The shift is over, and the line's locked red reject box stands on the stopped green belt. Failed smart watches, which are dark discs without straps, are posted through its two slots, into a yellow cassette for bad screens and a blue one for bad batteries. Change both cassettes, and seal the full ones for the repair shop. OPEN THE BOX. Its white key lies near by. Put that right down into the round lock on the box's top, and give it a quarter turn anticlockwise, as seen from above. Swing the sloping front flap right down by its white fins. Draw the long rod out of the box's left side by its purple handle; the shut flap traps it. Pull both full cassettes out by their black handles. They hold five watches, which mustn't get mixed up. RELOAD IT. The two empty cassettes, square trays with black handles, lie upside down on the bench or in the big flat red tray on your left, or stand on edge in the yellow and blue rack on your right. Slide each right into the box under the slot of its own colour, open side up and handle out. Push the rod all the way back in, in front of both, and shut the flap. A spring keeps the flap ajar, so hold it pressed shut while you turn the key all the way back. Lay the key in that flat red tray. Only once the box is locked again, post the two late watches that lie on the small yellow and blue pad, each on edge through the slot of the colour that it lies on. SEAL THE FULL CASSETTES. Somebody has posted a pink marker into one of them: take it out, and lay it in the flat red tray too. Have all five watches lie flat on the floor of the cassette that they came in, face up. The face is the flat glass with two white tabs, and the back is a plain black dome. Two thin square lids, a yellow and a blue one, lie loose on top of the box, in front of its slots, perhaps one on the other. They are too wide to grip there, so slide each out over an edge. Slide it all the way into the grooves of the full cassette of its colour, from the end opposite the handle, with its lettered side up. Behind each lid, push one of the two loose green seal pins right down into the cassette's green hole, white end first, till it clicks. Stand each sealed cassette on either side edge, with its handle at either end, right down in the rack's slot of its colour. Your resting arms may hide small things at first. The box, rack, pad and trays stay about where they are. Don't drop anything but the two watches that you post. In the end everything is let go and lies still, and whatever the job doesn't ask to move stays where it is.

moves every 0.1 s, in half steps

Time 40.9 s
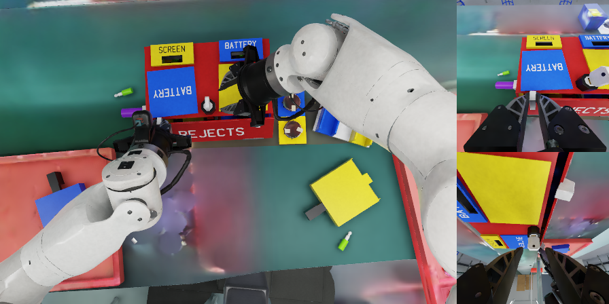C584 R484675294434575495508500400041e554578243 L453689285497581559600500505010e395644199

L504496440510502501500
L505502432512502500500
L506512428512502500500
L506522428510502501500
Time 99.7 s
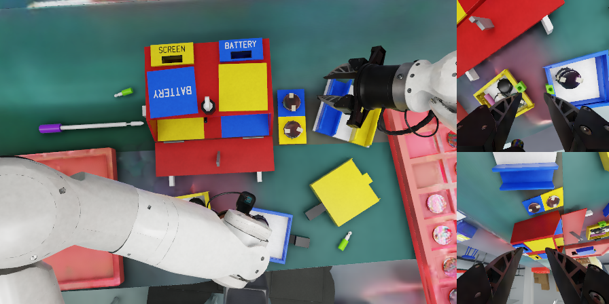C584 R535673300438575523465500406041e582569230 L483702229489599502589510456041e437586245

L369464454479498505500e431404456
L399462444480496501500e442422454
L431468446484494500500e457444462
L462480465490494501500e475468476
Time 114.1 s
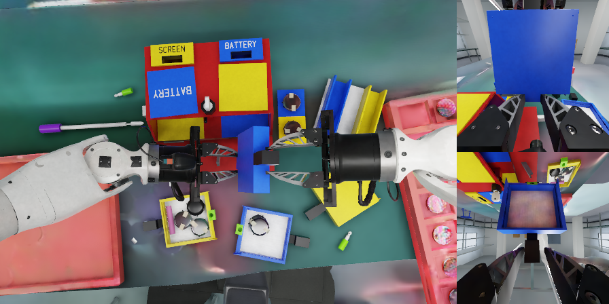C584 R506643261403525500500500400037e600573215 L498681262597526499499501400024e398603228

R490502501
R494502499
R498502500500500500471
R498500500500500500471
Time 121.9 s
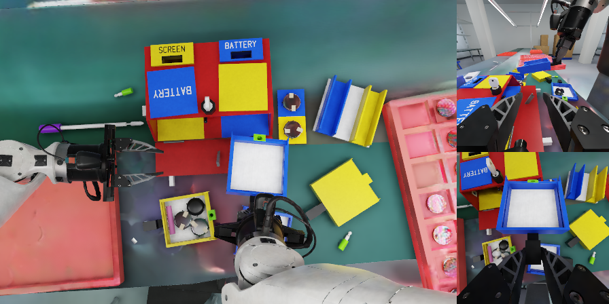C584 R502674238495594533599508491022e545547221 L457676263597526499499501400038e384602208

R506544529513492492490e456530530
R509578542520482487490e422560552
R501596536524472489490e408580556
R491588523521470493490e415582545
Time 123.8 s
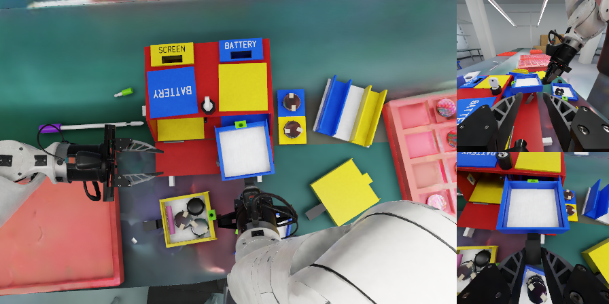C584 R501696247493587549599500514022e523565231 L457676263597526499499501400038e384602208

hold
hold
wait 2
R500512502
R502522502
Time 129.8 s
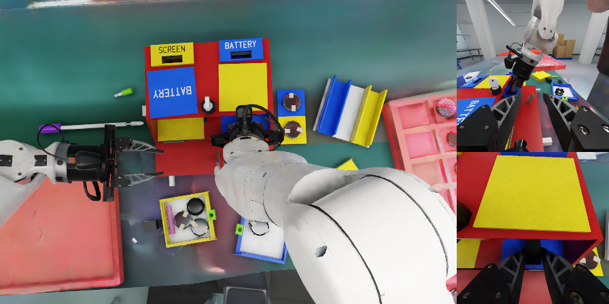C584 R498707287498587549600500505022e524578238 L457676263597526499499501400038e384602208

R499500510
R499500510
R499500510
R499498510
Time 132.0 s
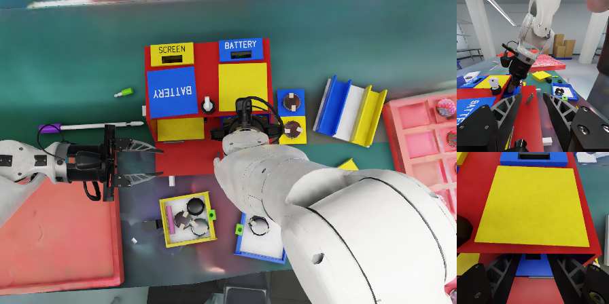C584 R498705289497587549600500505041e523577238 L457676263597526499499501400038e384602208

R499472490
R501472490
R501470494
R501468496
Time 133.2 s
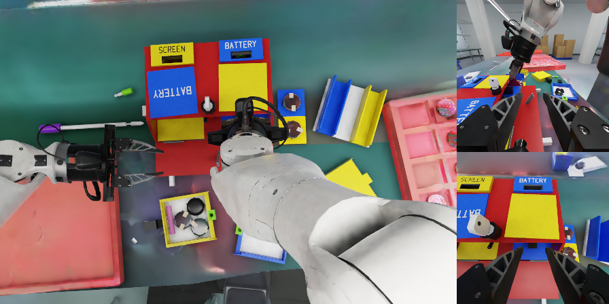C584 R498689285498587549600500505041e526562231 L457676263597526499499501400038e384602208

R500468502
R500468502
R500474502
R500474502
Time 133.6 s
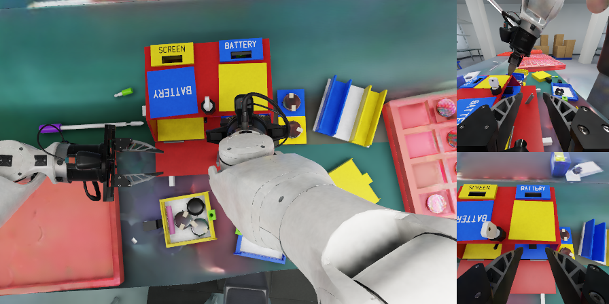C584 R498684285498587549600500505041e528558229 L457676263597526499499501400038e384602208

R500472500
R500476502
R500488502
hold
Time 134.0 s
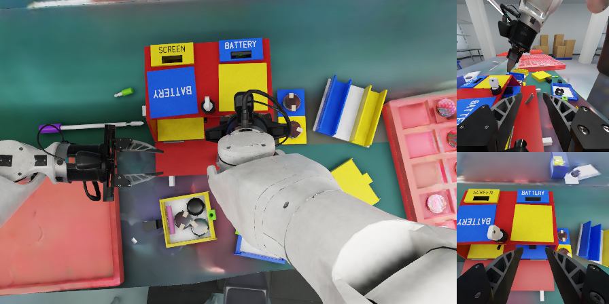C584 R498680286497587549600500505041e529556227 L457676263597526499499501400038e384602208

hold
hold
R510500501500504502500e508500503
R541502510496516503500e529500510
R587508516491530507500e558500518
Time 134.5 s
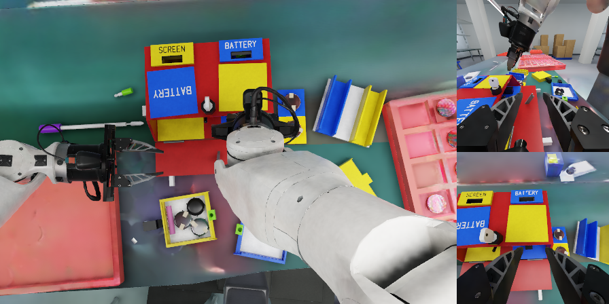C584 R504680287499588548600502497041e534556228 L457676263597526499499501400038e384602208

R629518513485544510500e586504522
R658532497480554511500e606510522
R673546475476560513500e621520518
R677562445470564516500e628528509
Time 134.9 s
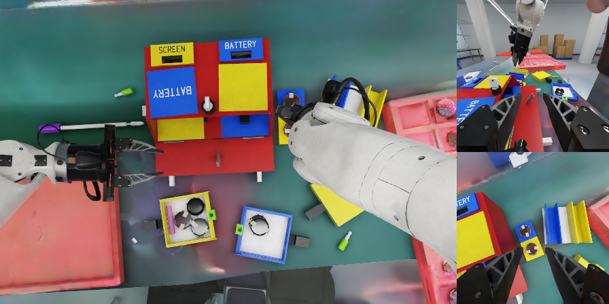C584 R535687285506594532591508458041e555558231 L457676263597526499499501400038e384602208

R670572418467566518500e629536499
R651576397468562516500e622542490
R622572385470556516500e609544482
R592564389472548514500e590540478
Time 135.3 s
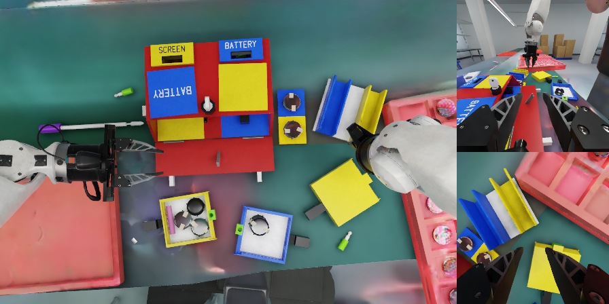C584 R563701265503600509564505423041e578566230 L457676263597526499499501400038e384602208

R563550410478536511500e567534481
R534530442487522506500e538522487
R514512474494508501500e515508494
R503504494
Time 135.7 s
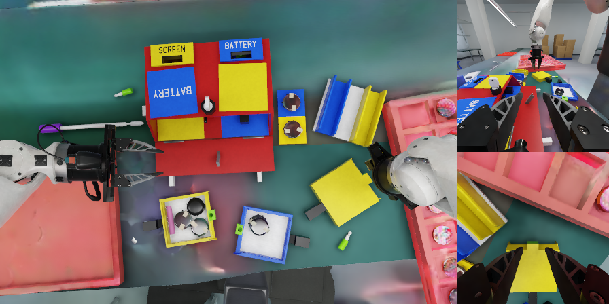C584 R569706255500600500553500415041e586570227 L457676263597526499499501400038e384602208

hold
hold
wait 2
R502512500
R502524500
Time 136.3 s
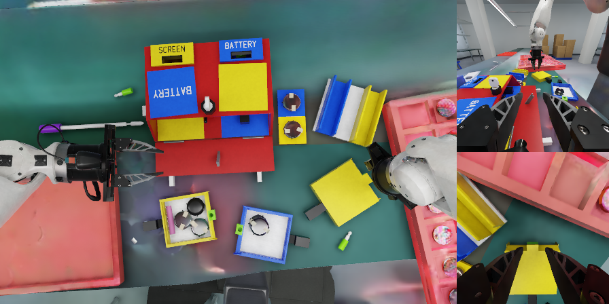C584 R570707255500600500553500415041e586571228 L457676263597526499499501400038e384602208

R500524498
R498524500
R498524502
R500522500
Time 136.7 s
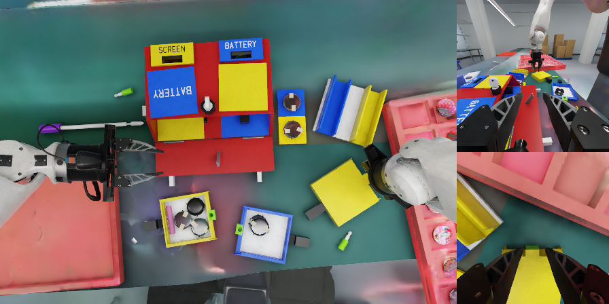C584 R569712255500600500553500415041e586575230 L457676263597526499499501400038e384602208

R500520500
R500520500
R500516502
R500508502500500500468
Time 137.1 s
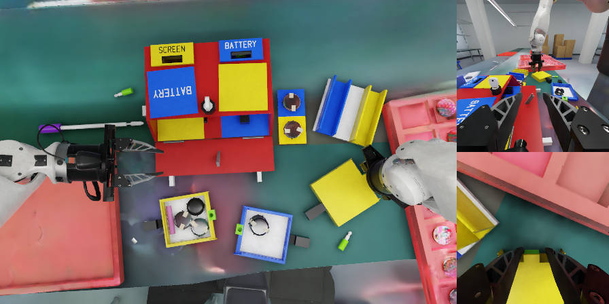C584 R570716254500600500553499415035e585578232 L457676263597526499499501400038e384602208

R498502502502500500468
R498500500502500500480
R500500500500500502486
R498500500500500502486
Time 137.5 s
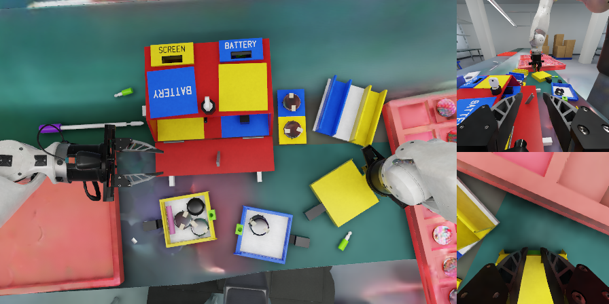C584 R569716255500600500553500415024e585578231 L457676263597526499499501400038e384602208

R500500500500500500486
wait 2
R500488500
R500476500
R500468502
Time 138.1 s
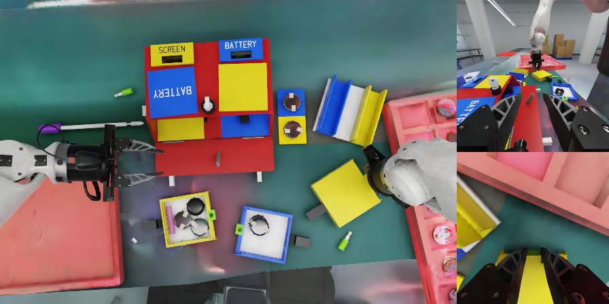C584 R570713254500600500553500415024e586576230 L457676263597526499499501400038e384602208

R500472502
R500474502
R498472500
R498476500
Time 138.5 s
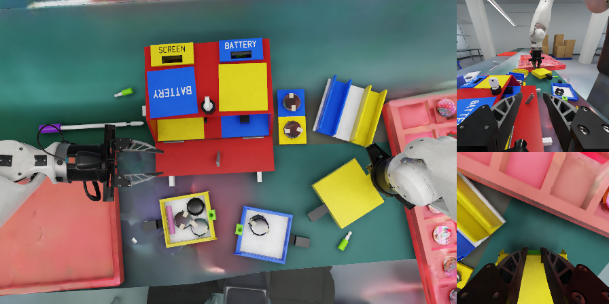C584 R570708255500600500553500415024e586572228 L457676263597526499499501400038e384602208

R500488500
hold
hold
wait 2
L502500498496500499500e500500500
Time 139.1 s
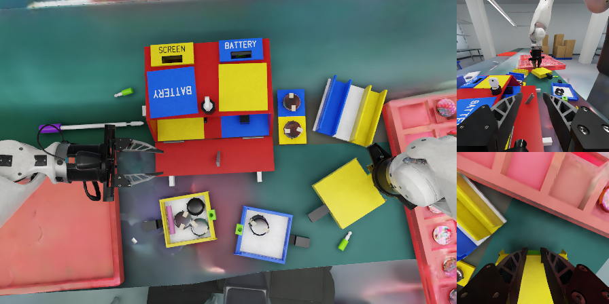C584 R570707255500600500553500415024e586571228 L457676263597526499499500400038e384602208

L509498495488496496500e500500500
L519496491477490491500e498502498
L530494484464484485500e499504496
L535492479452482481500e497504494
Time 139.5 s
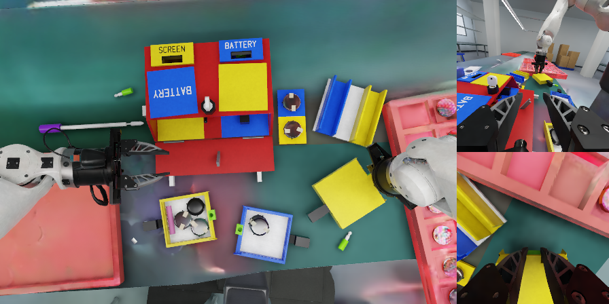C584 R570707255500600500553500415024e586571228 L461675262598518504508480402038e384603208

L538492471444482480500e497504494
L543488467436480477500e497504494
L543486465429480472500e497506492
L543482463425482470500e497508492
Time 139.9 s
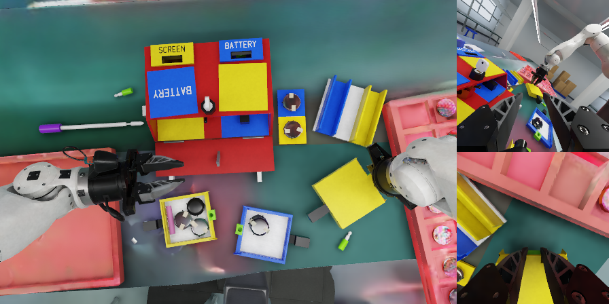C584 R570707255500600500553500415024e586571228 L469672256599504514514436425038e383604207

L542482461423484469500e497506492
L538478461424486467500e497506492
L533474464426488466500e497506492
L529474468430490464500e497506494
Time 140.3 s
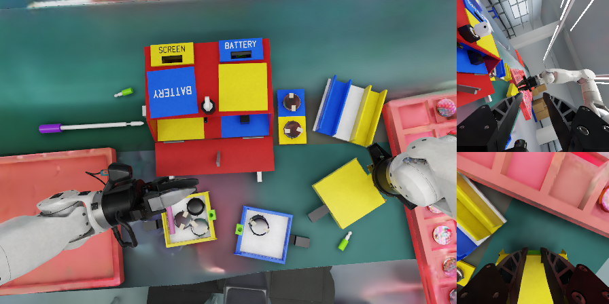C584 R570707255500600500553500415024e586571228 L476667250596492526500404471038e382605205

L524474473436492467500e497506494
L519478478443492470500e497504494
L514480484455494476500e499504496
L510486487466496481500e499502496
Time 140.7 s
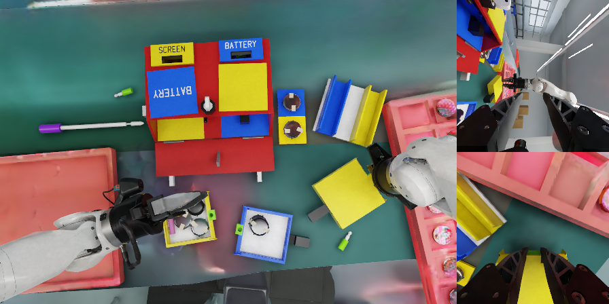C584 R570707255500600500553500415024e586571228 L479663247592485535481402507038e382606204

L505490493482496487500e498502498
L503496496493498495500e500500498
hold
hold
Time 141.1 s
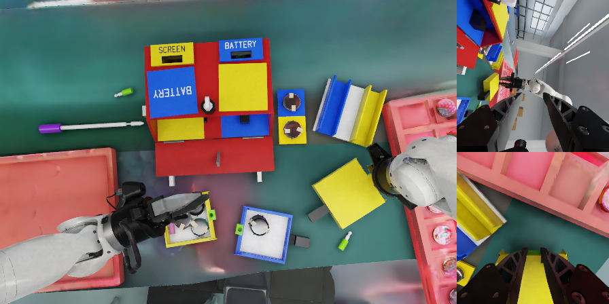C584 R570707255500600500553500415024e586571228 L480662246591484538478403512038e382606204

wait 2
R497500504502500502490e500500500
R488500515507498505490e500500500
R476500529513494508490e500502502
R462498539518490513490e498502502
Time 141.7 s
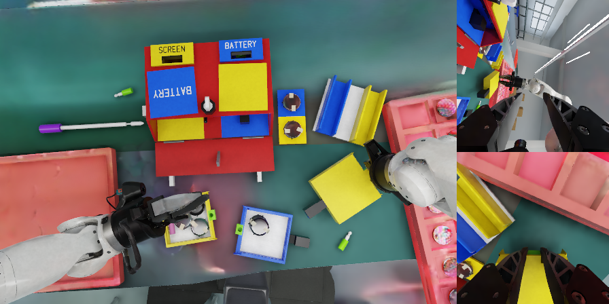C584 R566707259495600507555508417024e586571228 L480662246591484538477403512038e382606204

R449496550524488517490e497502504
R438490554528488520490e497502504
R428482557531486524490e496502503
R418472557535482527490e496502503
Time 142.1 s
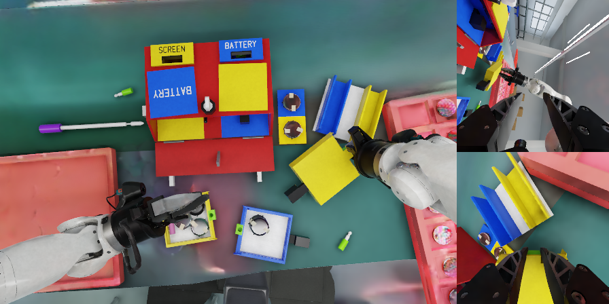C584 R553703271478594527559535427024e586571228 L480662246591484538477403513038e382606204

R410462554536482529490e495502505
R404452550536482533490e495504505
R404444541534480535490e495504505
R403434531533480537490e495504505
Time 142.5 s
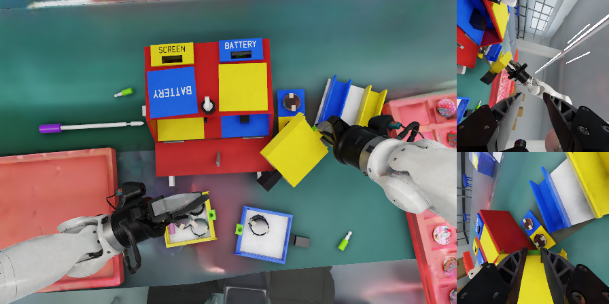C584 R534692281452576545555566448024e585572229 L480662246591484538477403513038e382606204

R404426521533482537490e495504505
R410422512529482536490e495504505
R419422505527482536490e495504505
R428422498526484534490e496504503
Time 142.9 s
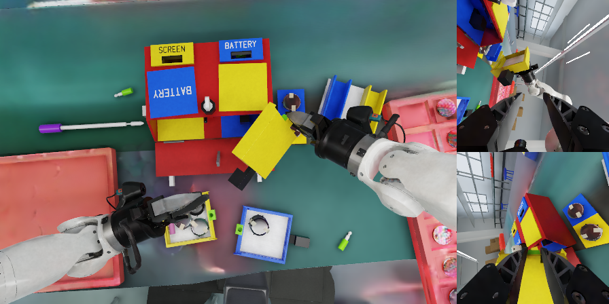C584 R517676284430549552540587471024e584572230 L480662246591484538477403513038e382606204

R439428490522486531490e497502504
R449434487518488529490e497502504
R461446489513490522490e498502502
R471460490510492515490e498500502
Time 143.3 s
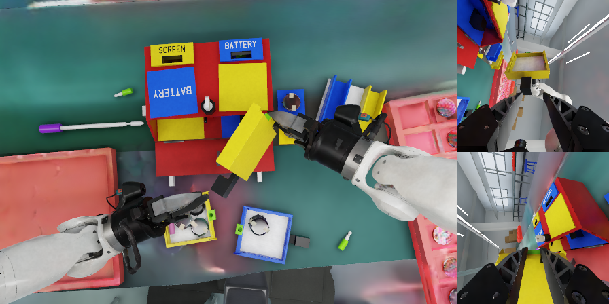C584 R508664282419530550525596484024e584573230 L480662246591484538477403513038e382606204

R483474494507494511490e498500502
R491488495503496504490e498500502
R496496497
hold
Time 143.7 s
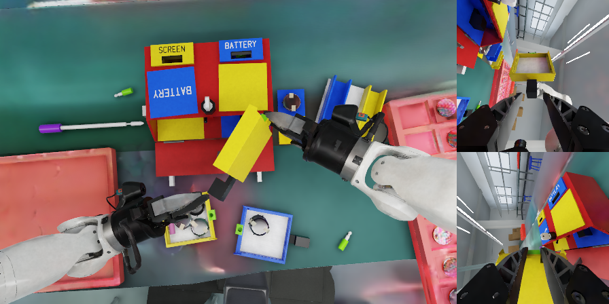C584 R506662282417526549523597487024e584573230 L480662246591484538477403513038e382606204

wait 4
L513500506500502498500
L525498511
L521498509
L517500506
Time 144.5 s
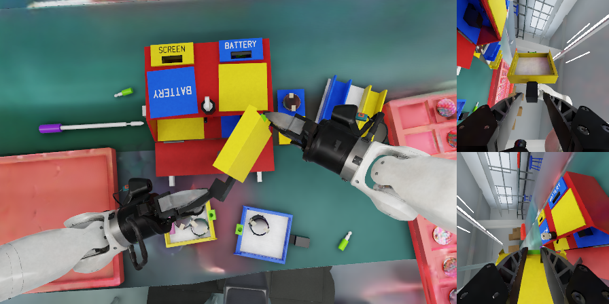C584 R506661282417526549522597487024e584572230 L483662248591483537477404513038e384606207

L517500506500502500500
L519498507
L515498506
L515498506
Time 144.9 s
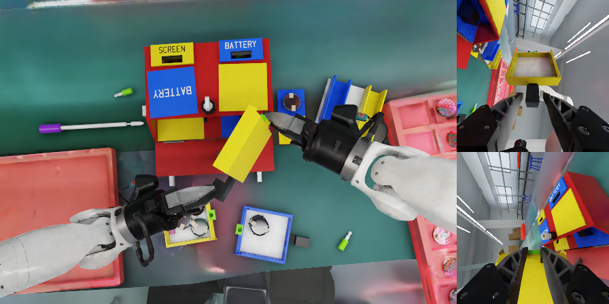C584 R506661282417526549522597487024e584572230 L486662249592483537477404513038e385607210

L516498504
L516498502
L512498502
L506498501500502500470
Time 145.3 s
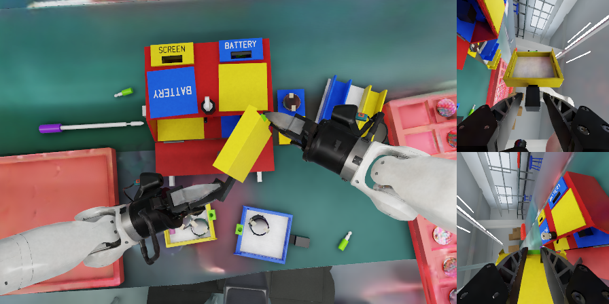C584 R506661282417526549522597487024e584572230 L489661250592483536477404513032e386607212

L502500500500502500470
L502500500502500500482
L502500500502500500487
L502500500500500500487
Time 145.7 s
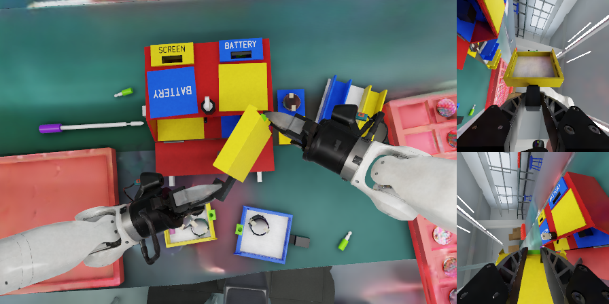C584 R506661282417526549522597487024e584572230 L489661250592483536477404513022e386607212

L502500500500502500487
hold
hold
hold
hold
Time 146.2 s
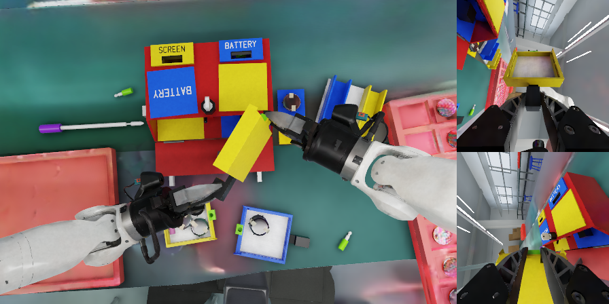C584 R506661282417526549522597487024e584572230 L489661250592483536477404513022e386607212

R498500498498500500515
R498500498500500500515
R500500500500500500512
R502504500
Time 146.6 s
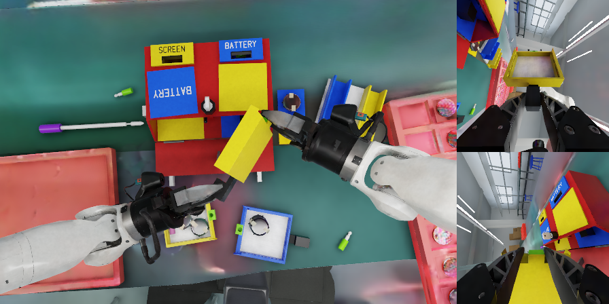C584 R506661282417525549522597487037e584572230 L489662250592483535477404513022e386607212

R502504500
R502504500
R502504500
R508500497
R515498492
R517494490e475480505
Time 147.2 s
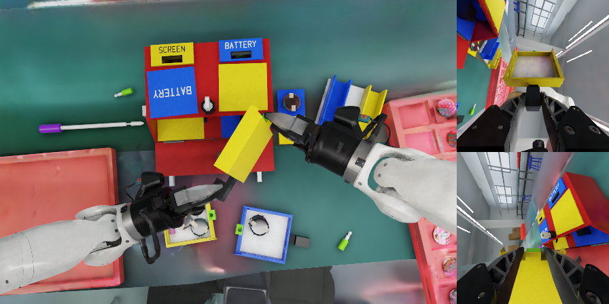C584 R508661281417526549522597487038e584571230 L489662250592483535477404513022e386607212

R515494492e460476511
R513498492
R515496494
R511494495e469486508
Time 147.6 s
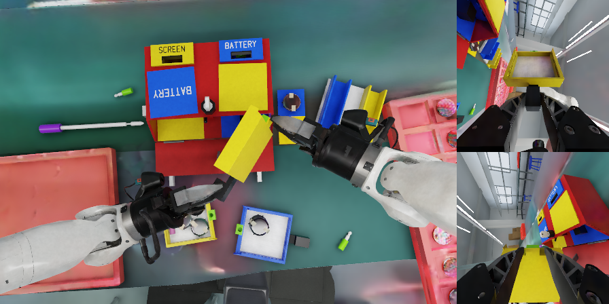C584 R510660279417526549522597487038e579568231 L489662250592483535477404513022e386607212

R511494495e456484512
R509498493
R511498495
R509496495e467492508
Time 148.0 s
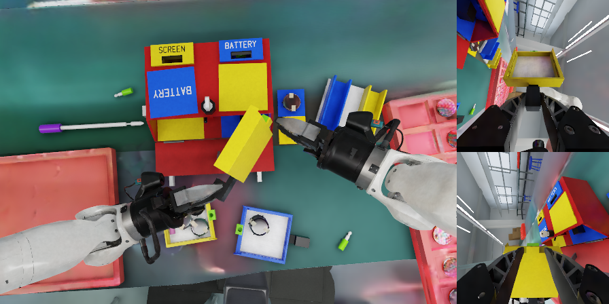C584 R512659278417526549522597487038e574566232 L489662250592483535477404513022e386607212

R509494495e460490511
R509500493
R508498497
R506496497
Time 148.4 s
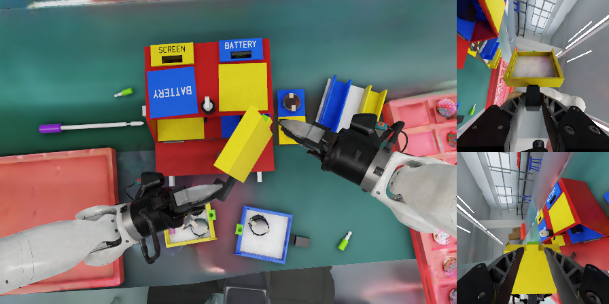C584 R513659277417526549523596487038e569565233 L489662250592483535477404513022e386607212

R508494497e481496504
R509494495e479496503
R509498495
R506496497
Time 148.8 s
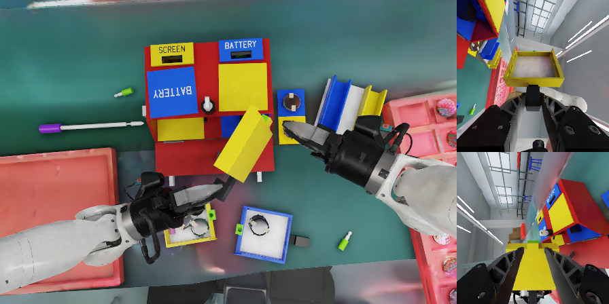C584 R515659276417526549523597487038e567564234 L489662250592483535477404513022e386607212

R502496498
hold
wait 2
L498502498504500503490e498498498
L493506495513498510490e497490496
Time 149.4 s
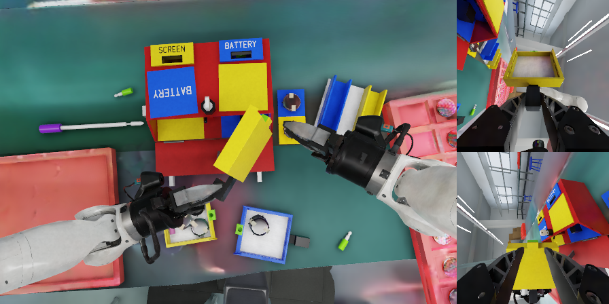C584 R515658276417526549522597487038e567564233 L489662250592484535479403510022e386606212

L485512492524498519490e493480491
L477516489533498527490e490472485
L469516490542496532490e489466480
L463512493548494535490e487462474
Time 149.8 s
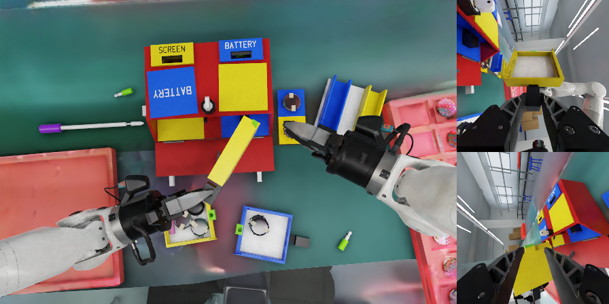C584 R515658276417526549522597487038e567564233 L483665248594493535499401483022e384601208

L458504496554492536490e486462468
L456494498556492532490e485464464
L458482498559490528490e487470462
L464472499560488522490e487476460
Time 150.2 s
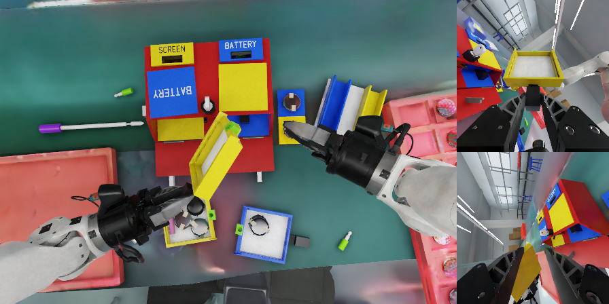C584 R515658276417526549522597487038e567564233 L474663248592498539522420444022e381594201

L470462498556490516490e489482460
L476458495551490511490e491488464
L483454494546490506490e492492467
L489458490538492501490e494496473
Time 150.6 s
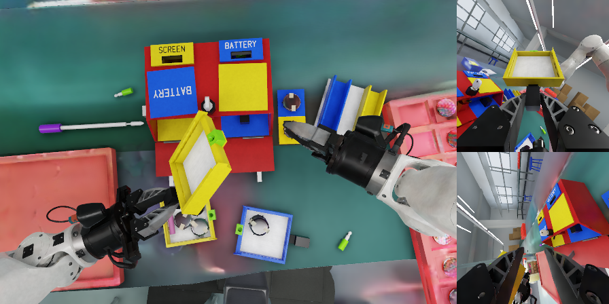C584 R515658276417526549522597487038e567564233 L469654246590489543531447421022e379592194

L491468493528494500490e494500481
L495482495516496500490e498500488
L498492498e499500496
hold
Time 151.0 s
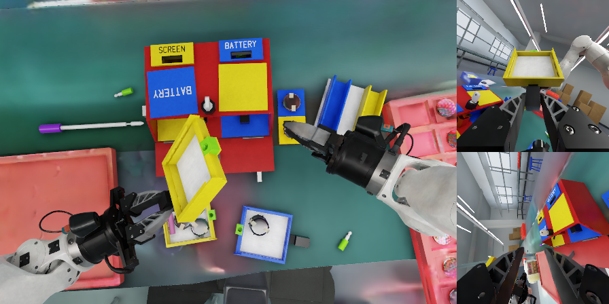C584 R515658276417526549522597487038e567564233 L468651245589485543533456417022e379592192

hold
hold
hold
hold
L500504500e500500500
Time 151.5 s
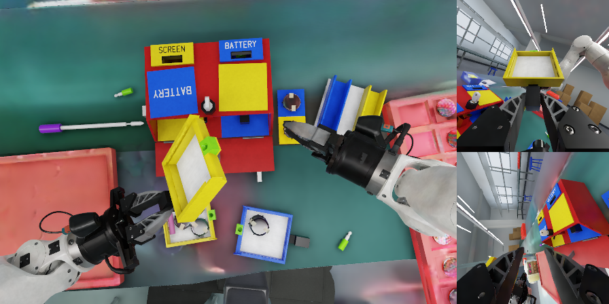C584 R515658276417526549522597487038e567564233 L469651245589485544533455417022e379592192

L502512502496498503490e500500502
L501522504493496507490e501498504
L501532504490496511490e503496506
L502544502486494514490e503496510
